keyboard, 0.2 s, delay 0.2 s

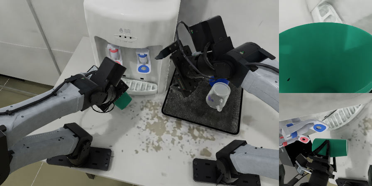R 82 492 426, -53 70 47, 47 71 -52, 97. L -88 638 452, 11 80 59, 70 -49 52, 70. Camera 719, 0 82 58, 100 0 0

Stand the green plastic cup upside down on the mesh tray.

R> x1 L> d6 r6 s11 k5 q2 l6 x5
